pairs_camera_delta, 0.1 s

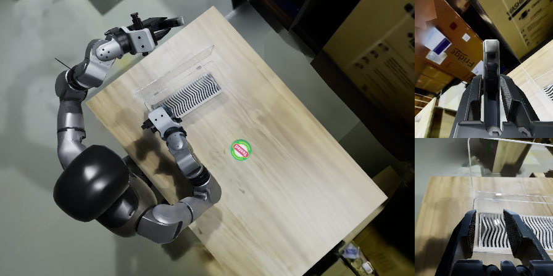R -154 -85 923, -46 -67 59, 82 -57 0, 34. L -102 -279 734, 79 -50 36, 27 81 52, 21. Camera 1027, 0 -16 -99

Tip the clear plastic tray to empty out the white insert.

R: position x=-4 y=+13 z=+7 rotation rx=-0.8 ry=+3.2 rz=-2.0 grip=+1 | L: position x=+0 y=+0 z=+0 rotation rx=+0.1 ry=+0.0 rz=+0.0 grip=-21
